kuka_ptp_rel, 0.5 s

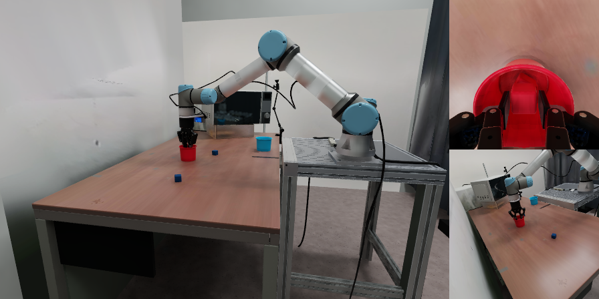R joints -15 -39 69 -120 -90 107, 777 -67 56, -1 0 -100, 85 -53 0, 35. Camera 335 1171 356, 19 -96 -23, -98 -20 0

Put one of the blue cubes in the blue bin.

PTP_REL {A1 0.35, A2 -3.20, A3 -0.93, A4 4.18, A5 -0.02, A6 0.51}
GRIP(37.2)
